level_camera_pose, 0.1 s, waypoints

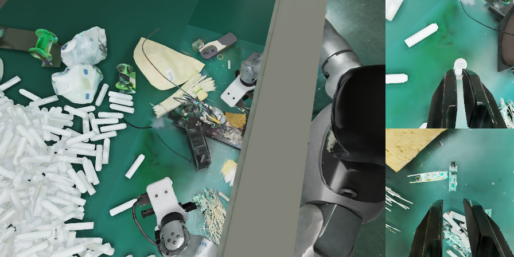R 160 663 341, 1 100 0, -67 0 74, 18. L -68 574 38, -24 71 66, 94 -1 35, 7. Camera 705, 0 95 33, 100 0 0
R540666335501600500433500574018 L483644259476571566594499535007

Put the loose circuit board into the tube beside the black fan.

R540666335501600500433500574019 L483643260476571566594499535000
